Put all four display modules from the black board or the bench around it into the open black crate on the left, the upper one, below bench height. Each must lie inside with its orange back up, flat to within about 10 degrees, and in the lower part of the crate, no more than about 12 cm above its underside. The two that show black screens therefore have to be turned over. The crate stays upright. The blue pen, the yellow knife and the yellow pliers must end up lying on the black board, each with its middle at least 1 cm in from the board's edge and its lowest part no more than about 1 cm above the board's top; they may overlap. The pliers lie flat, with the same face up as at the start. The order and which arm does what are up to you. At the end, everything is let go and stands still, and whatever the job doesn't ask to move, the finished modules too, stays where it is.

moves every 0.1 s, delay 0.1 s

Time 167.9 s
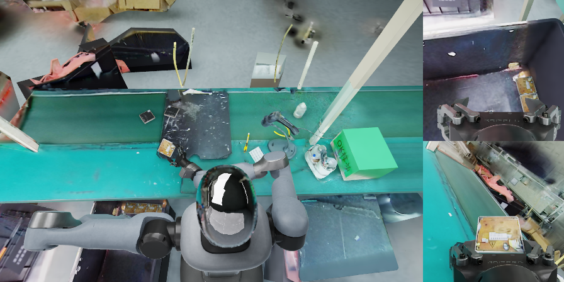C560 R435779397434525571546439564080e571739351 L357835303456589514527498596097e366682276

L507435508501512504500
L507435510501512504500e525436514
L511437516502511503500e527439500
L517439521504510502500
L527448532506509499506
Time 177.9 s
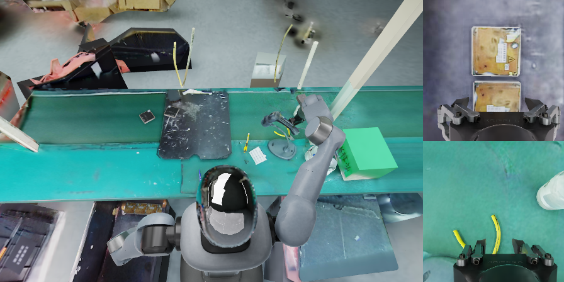C560 R617798442494598518596501529045e599678354 L386923293500600500505500600096e400761267

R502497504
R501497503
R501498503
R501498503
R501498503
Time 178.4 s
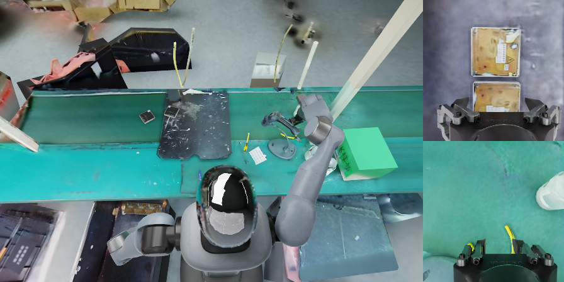C560 R618798442494598518596501529045e599677354 L386923293500600500505500600097e400761267

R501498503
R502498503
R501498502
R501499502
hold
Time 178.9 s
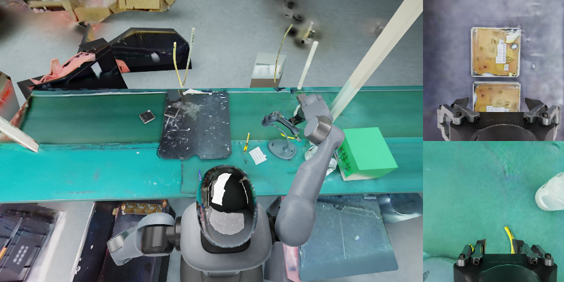C560 R618798442494598519596500529045e599677354 L386923293500600500505500600097e399761267

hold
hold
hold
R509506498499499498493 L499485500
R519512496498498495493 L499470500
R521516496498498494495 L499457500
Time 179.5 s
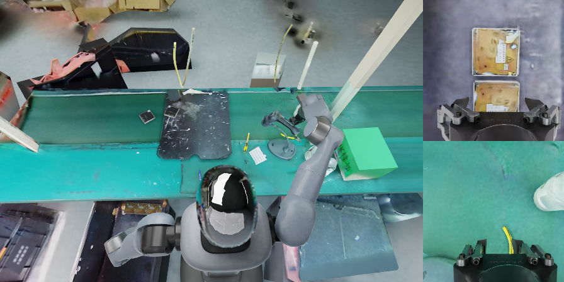C560 R620799442496598518596499529042e598679355 L385920293499600500505500600097e396758265

R517515498499499495500 L505452502
R509514500499499497500 L505441503e468453472
R506514501e491514506 L502433503e469447472
R503513502e491513506 L501429504501502499500
R504512501 L500429504502504500500
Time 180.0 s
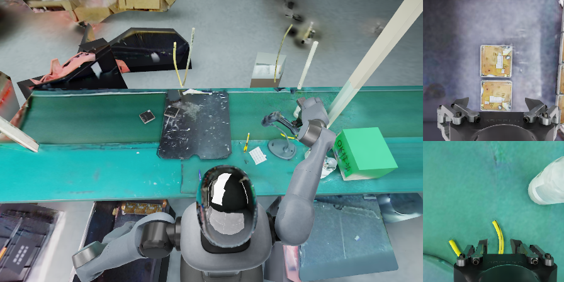C560 R625806442500599517595495531039e596686357 L381891292498600499505501600097e379734254

R502508501500500499492 L496431506504510503500
R501504500500500500492 L493432507505515505500e477426517
R500504498500500500464 L488435510507520507500e482422539
R501504498500500500468 L485438511509525509500
R501503497499500500479 L483439509508527510500
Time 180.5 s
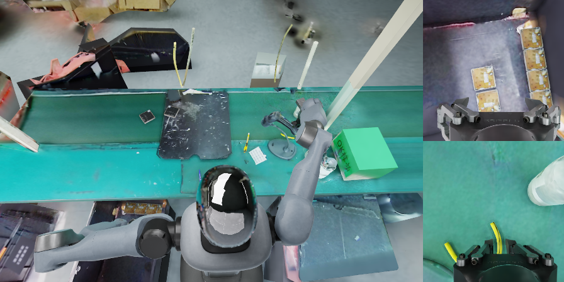C560 R626808443501598517595493531015e595689357 L372857298488599512528492596097e367697265

R500502497499501500492 L483441505507527510500
R501502498500501500492 L481441504508526510500
R500502498500500500492 L479440506508525511500e517457528
R500502498 L478440510509525511500e515460513
R500502497 L476439513510524511500
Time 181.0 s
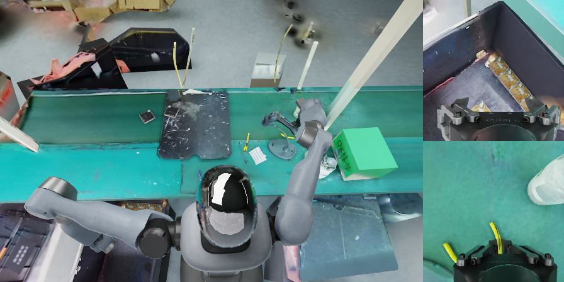C560 R626808443501598517595493531009e595689357 L360825304480591536571488569097e372668296

R500502497 L476440516510525511500
R500502497e496500502 L479441519509525511500e512464491
R500502498e496500502 L487446532509524510507e509459468
R500502497 L493449547511522510507
R500502497 L508464559509517507505
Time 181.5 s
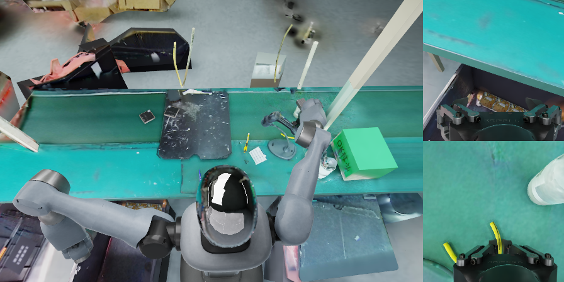C560 R626808443501598518595494531009e594689358 L352797316486580559596496529100e378651295

R500502497 L519479562506513504500
R500502497 L533491566504510500500e502490485
R500502498 L535498562503508500500e496496477
R500502498 L537496567505507499500
R500502497 L538497565503507499500
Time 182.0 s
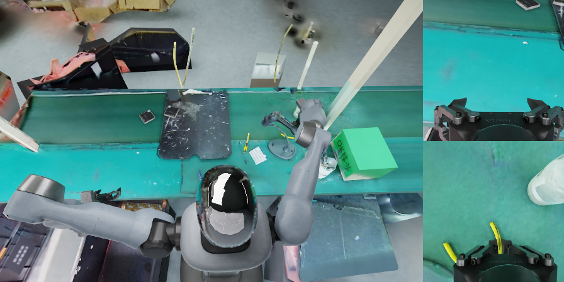C560 R626808443501598518595494531009e594689358 L362789347494574567600500510102e380645288

R500502497 L537498563502507499500
R500502498 L537499562503507499500e486520493
R500502498 L534499562503507500500e483528492
R500502498 L533496565504507500500
R500502498 L533496566504507500500
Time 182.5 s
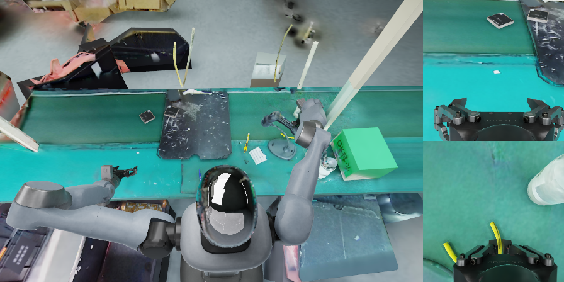C560 R626808443501598518595494531009e594689358 L379789379503571570600498497102e375654287

R500502497 L532499563503507500500
R500502498 L531498563503506500500
R500502498 L531499563503506500500e499531531
R500502498 L532501562502507500500e509519546
R500502498 L531501561502507500500
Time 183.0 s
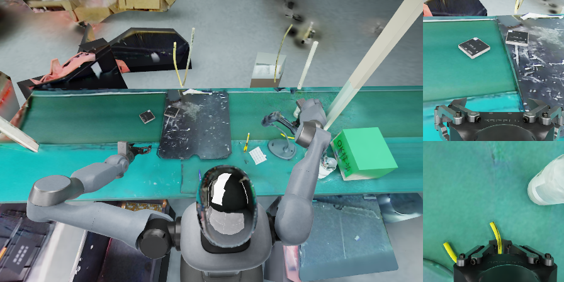C560 R626808443501598518595494531009e594689358 L395788412512568573599498485102e372670298

R500502498 L533500563502507500500
R500502498 L531502562502506501500
R500502498 L531502563503506501500
R500502498 L531503563503506500500e530521545
R500502498 L530508562502505500500e532528543
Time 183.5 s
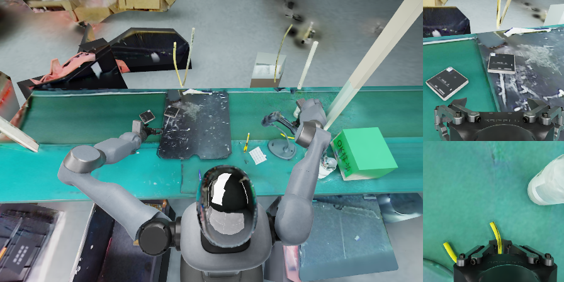C560 R626808443501598518595494531009e594689358 L412788444521565573596499474102e385674325

R500502498 L529511562501503501500
R500502498 L525514553
R500502498 L520513545
R500502498 L508510524
R500502498 L502503509
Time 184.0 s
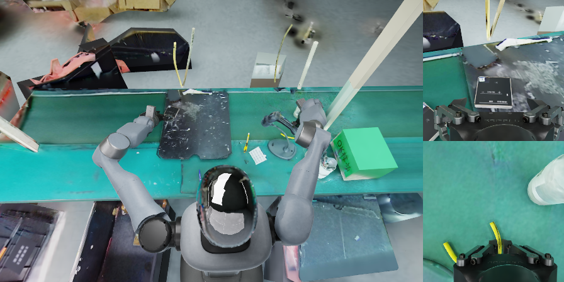C560 R626808443501598518595494531009e594689358 L424794469523564573595500470103e400687344

R500502498
R500502498 L502502499
R500502498 L502502499
R500502498 L502502499
R500502498 L502502499
R500502498 L502502499
R500502498 L502502499
R500502498 L502501499
R500502498
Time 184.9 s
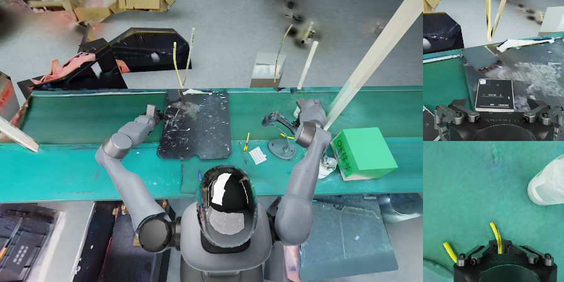C560 R626808443501598518595494531009e593688358 L424794470523564573595500470103e403690345

R500502498
R497490500 L505511513500502499500
R494479503 L509522525500503499500
R486471511500497500492 L506525526
R479471517501494500492 L500519523501501501500
R468476521501490500492 L498514517
R462479525501488500492 L499512512
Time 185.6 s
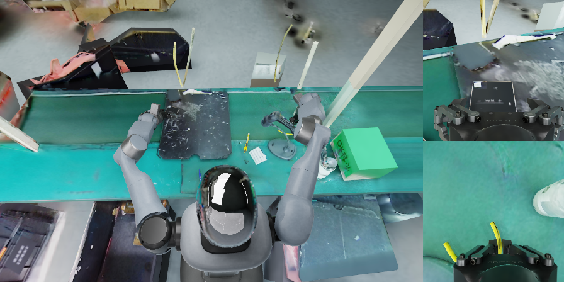C560 R619800445500599516593494537009e590683359 L428804479527564572594499466103e413703351

R459479528502487500492 L499507508501499501491
R461479529502487500492 L500504505501499501491
R461482527502488500492 L500501502500500500464
R461483528503490500492 L500501501500500500469
R456486527504495501492e486503504 L500500501500500500478
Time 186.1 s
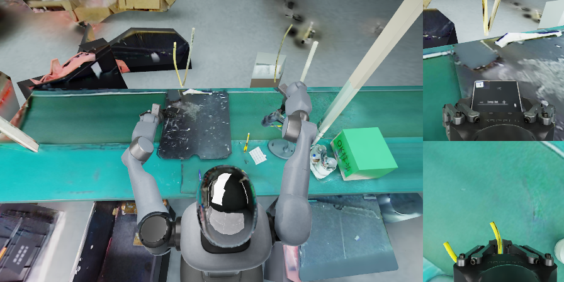C560 R597792457495599517583495556009e580684363 L427807482526564572594500466084e417709352

R453488527506499501492 L502500501500500500486
R444493527508506504492 L502500500500500500486
R442496524508510505492 L502500500501500500486
R441498520508511506492
R441498519508511505492
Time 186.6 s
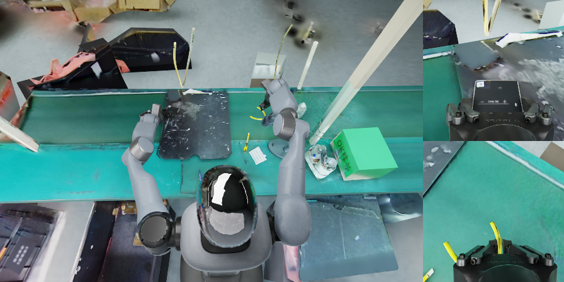C560 R572789469493596529587492549009e572683364 L427807482526564573594500467080e417709352

R439499510506510504492 Le505497503
R437500501504508504492e493493500 Le505497503
R442502485500505502492e497488499
R444503472497503501492
R450502463495500499492
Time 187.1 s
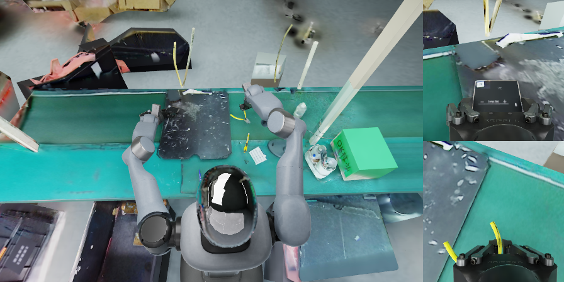C560 R544791468494593536594493534009e568678364 L427807482526564573594500467080e418709352

R452502458494498499492
R457503457494499498492
R456503456494499498492e498493499
R455503456494498498492e501499500
R455504456493499500492
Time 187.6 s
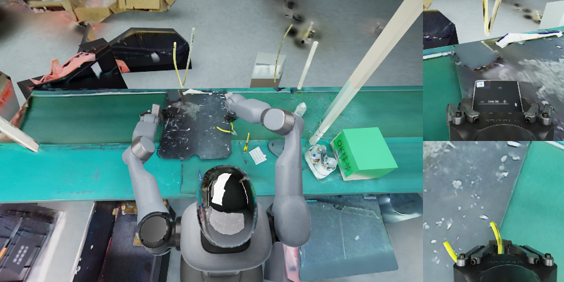C560 R523794446498597526593492535009e564672364 L427807482526564573594500467080e418709352

R459508457493499499492
R460508459494498498492
R470513471497499499492e500518504
R479519482e510529505
R490522489
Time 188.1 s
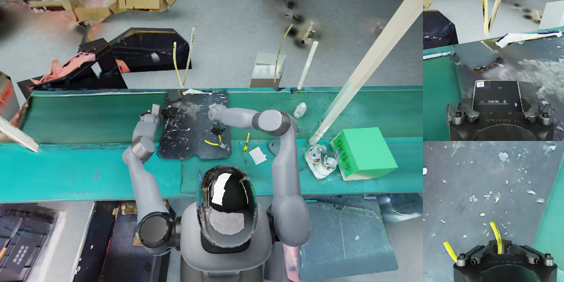C560 R506800427501598517593493537009e560675364 L427807482526564573594500467080e418709352

R494516495
R498506502e507515501
R499502503e510515501
R499500502500501501528 Le505498502
R500497503501500500528 Le505498502
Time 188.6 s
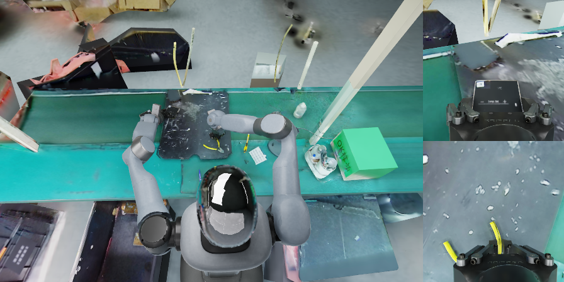C560 R504807424500599516593493537011e563685366 L428807482526564573594500467080e418708352

R500497502501500500523
R499499500500500501508e504503500
Re504504500
hold
hold
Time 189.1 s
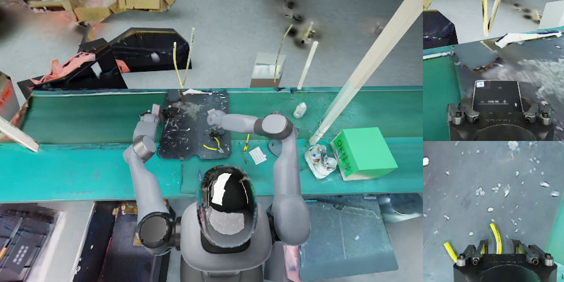C560 R503806425500599517593494537036e564685366 L428807482526564573594500467080e418706353

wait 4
L500483491
L502466482500501500490
R500481500 L508453469503509499490
R500463499 L517456458505516499490
R495451497503501507505e526470492 L519471451506521500490
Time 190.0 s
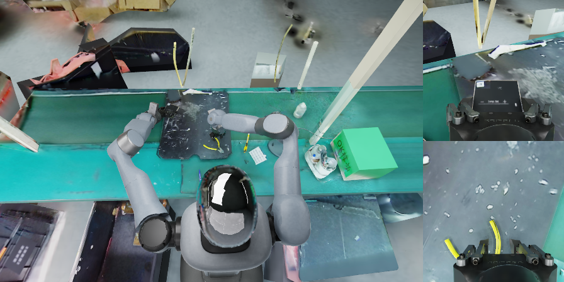C560 R504802424500599516593494537036e567684365 L429793474531561573591502459080e410690350

R493454490504501513505 L523478453508524500490
R492465479504502520500 L520484453509525500490
R485471472506501525500 L516483456509525500490e478495483
R487476467506501527500 L516482458509525500490e479498484
R485477466505501528500e565518467 L517479460510524499490
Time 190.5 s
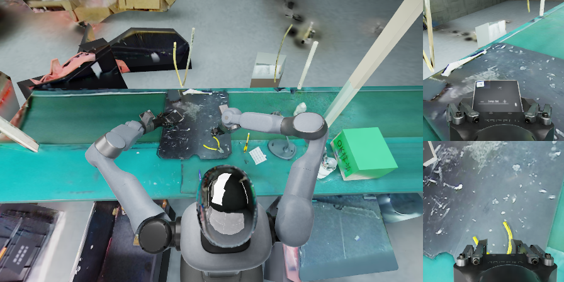C560 R500783417469592525592521534040e591676357 L440783450561552560564512424080e398680341

R485477466505502528500e559526465 L518478460511524499490
R486479466505502528500 L516480459510525500490
R485478466505501527500 L515481459510525501490e483506486
R486478467505502527500 L514480462511524501490e481509484
R486477468505502528500 L515478464511523499490
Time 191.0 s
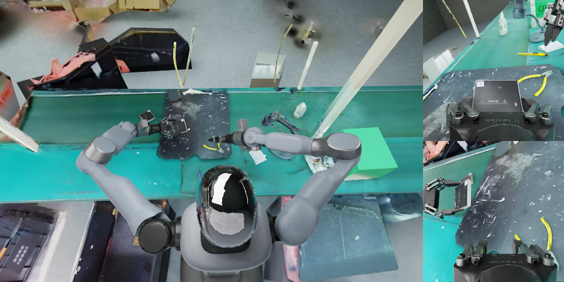C560 R493771403430563534572561535040e618687341 L450773427583544534523528407080e391681334

R487478468505502527500e524534469 L517480461510525499490
R482478473505503527500e513536479 L516479462510524499490e475540475
R476478477505503527500 L515479464511523499490
R468487492503501517500 L515480468509520498490
R461495506501500507500 L514483471507518498490
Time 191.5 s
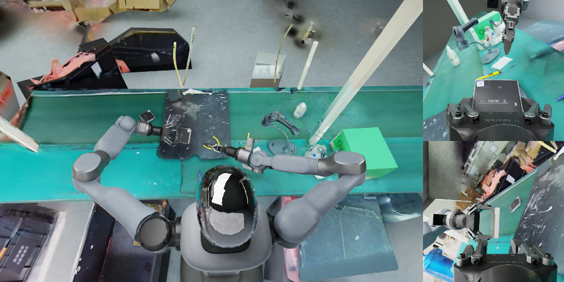C560 R484759391412521542538584538040e626702331 L459764406591542501481544412080e381694324

R475495511501500503500 L507491485504510499490
R493500505e496508503 L502496498
R502502503e501506497
hold
hold
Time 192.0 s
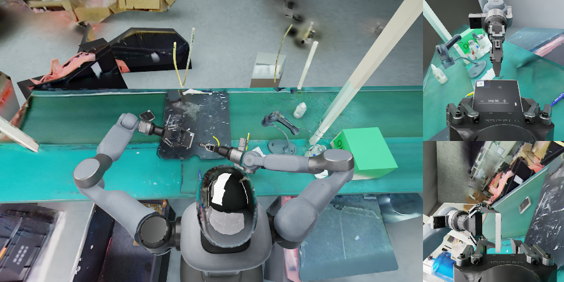C560 R476758392411517542534586539040e621707336 L462761400591541492471548418080e380701322

hold
hold
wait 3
R486502507500500500494
R473505513500500500494
R465504515500500500495
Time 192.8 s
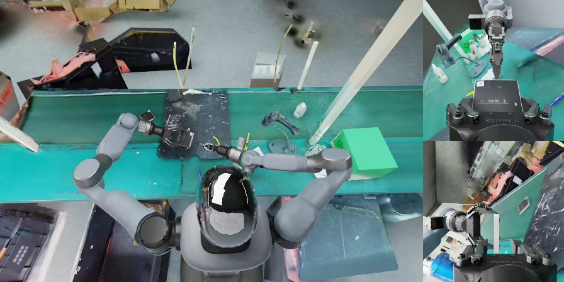C560 R472759394411517542535586538038e619708338 L461761400591541492471549418080e380702322

R468506517
R481503511501500500466e485513510
R495501505501500500466e496509500
R501501501500500501477
R499499499500500501489
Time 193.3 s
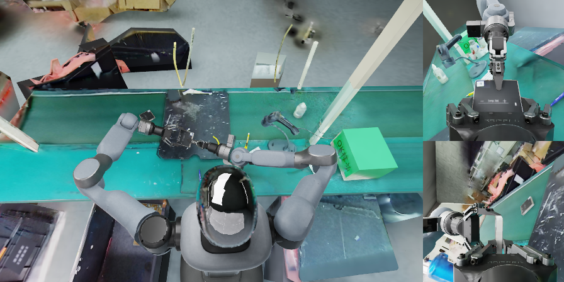C560 R462761399411517542535585539012e610713345 L461761400591541492471549418080e380702322

R499499499500500500489
R499499499500500500489
R499499499
R499499499
R499499499
R499498500
R500499500
R500499499 L500500500500499500524
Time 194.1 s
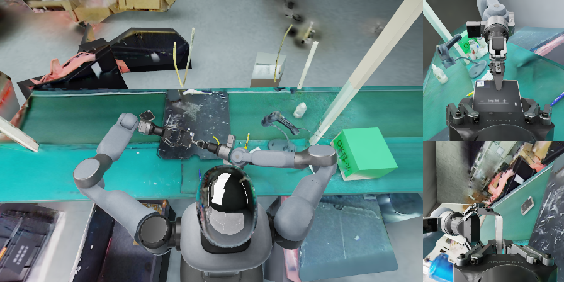C560 R462761399411517542535585539012e610714344 L461761400591541492471549418080e380701322

L500500500500499500524
L499497498503496506520
L498495497505493513507
R500499500510498495490 L500487494508491517500
R500499501520496490490 L503487492509490519500
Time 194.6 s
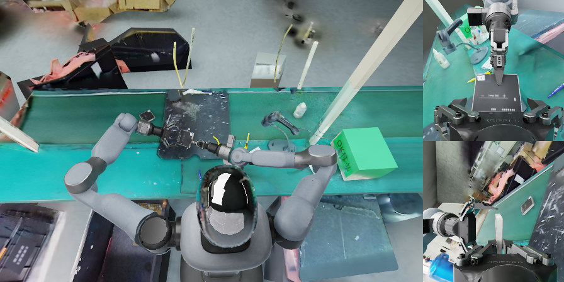C560 R463761399411517542535584541012e610713345 L459761402584554503473548417103e376697315

R499499500530494484490 L504486489509490520500
R499500500537492480490 L505487489509490520500
R499500500543491478490e495488507 L505487489509491519500
R499500500546491477490e495490506 L504488489508491519500
R500502501547491476490 L504490491507492517500
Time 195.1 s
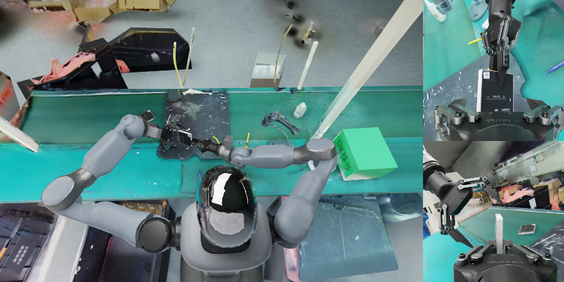C560 R463760399411517542545526585012e607705348 L456757400555579528473549417103e370689301

R499500500548490475490 L504491492506494515500
R500500502549491474490e493486507 L504495494503497508500
R500501501549491474490e495490505 L506497495
R500501501548491475490 L502500498
R499500500549490475490 L501500498
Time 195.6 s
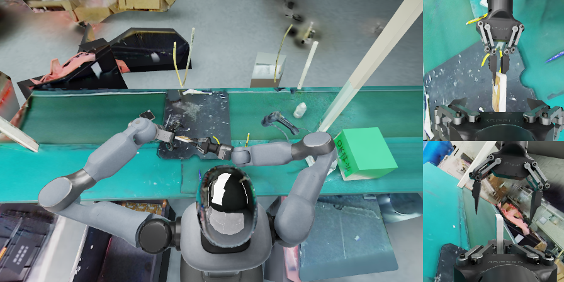C560 R463760400411518542520432570012e604698352 L457754398538585537472549418103e370686301

R499499501548490475490
R500500502547491475490e490485506
R500499502544492477490e491487505
R501500501540493480490
R499500499532493483490
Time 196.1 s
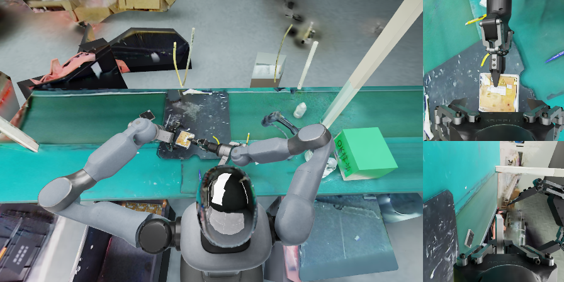C560 R463759400411518543480402499012e598690355 L457754398538585537472549418103e370686301

R499501500526494486490
R499500500514497493490e495494502
R500500501504500498490e502502499
R501499502
hold
